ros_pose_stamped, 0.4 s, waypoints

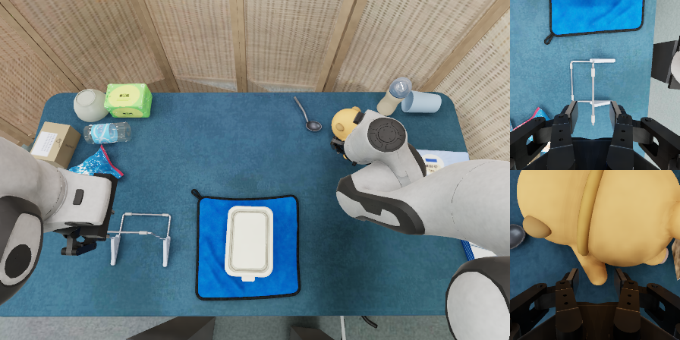R 631 -230 44, 31 -6 -95, -36 -93 -6, 43. L 314 309 290, 0 0 -100, -100 -8 0, 38. Camera 239 8 849, 36 4 -93, 11 -99 0
right_pose: {position: {x: 0.6307, y: -0.2299, z: 0.0435}, orientation: {x: -0.969, y: 0.185, z: -0.161, w: 0.001}}
right_gripper: {position: 0.0426}
left_pose: {position: {x: 0.3141, y: 0.3091, z: 0.2903}, orientation: {x: -0.735, y: 0.678, z: 0.000, w: 0.000}}
left_gripper: {position: 0.0384}

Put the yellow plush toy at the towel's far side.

right_pose: {position: {x: 0.6372, y: -0.2311, z: 0.0328}, orientation: {x: -0.968, y: 0.189, z: -0.165, w: 0.001}}
right_gripper: {position: 0.0027}
left_gripper: {position: 0.0387}
